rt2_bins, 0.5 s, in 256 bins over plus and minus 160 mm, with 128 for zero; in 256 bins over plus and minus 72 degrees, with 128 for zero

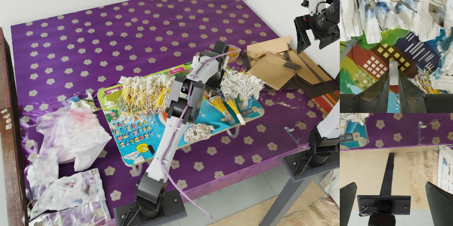R 274 -354 302, 43 2 -90, 0 -100 -2, 87. L 422 -77 19, 35 -27 -90, -65 -76 -2, 10. Camera -376 360 977, 60 -19 -78, -30 -95 0

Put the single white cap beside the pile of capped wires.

0 128 128 128 128 128 128 0 128 128 128 128 128 129 244
